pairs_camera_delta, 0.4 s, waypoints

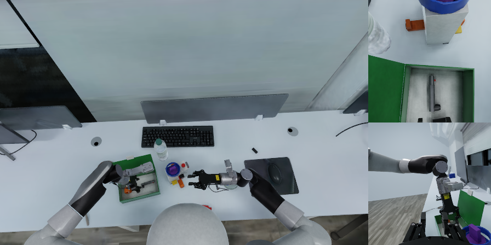R 34 260 1011, -98 -3 -20, -11 -76 64, 28. L -246 324 1189, 28 40 87, 33 82 -48, 40. Camera 1252, -2 -50 -87

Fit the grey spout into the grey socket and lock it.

R: position x=+3 y=-14 z=-18 rotation rx=+7.6 ry=-5.7 rz=-6.1 grip=-1 | L: position x=-1 y=+0 z=+0 rotation rx=-0.1 ry=+0.0 rz=-0.1 grip=-1
